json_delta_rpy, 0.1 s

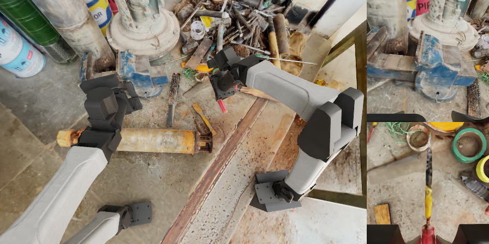R 407 -140 66, 33 8 -94, 19 -98 -2, 21. L 404 238 168, 90 0 -43, 5 -99 10, 74. Camera 98 70 663, 35 -5 -94, -14 -99 0

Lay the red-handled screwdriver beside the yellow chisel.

{"right": {"position": {"x": 1.9, "y": 4.1, "z": -0.4}, "rotation": {"roll": 0.6, "pitch": 0.4, "yaw": -3.9}, "grip": 0.01}}
